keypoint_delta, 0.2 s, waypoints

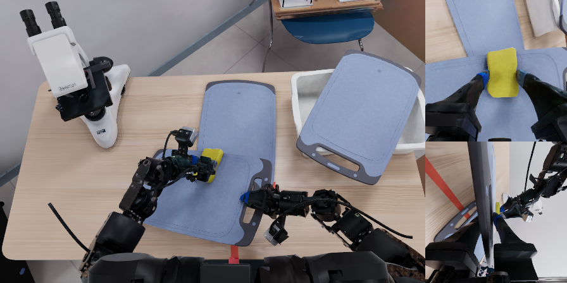R 30 854 216, -89 41 19, -39 -91 16, 7. L -68 883 327, 52 76 38, 84 -39 -37, 51. Camera 994, -5 91 40, 100 6 0

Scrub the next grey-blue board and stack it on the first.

R499498500497492501502505499 L532490487475512505546480478
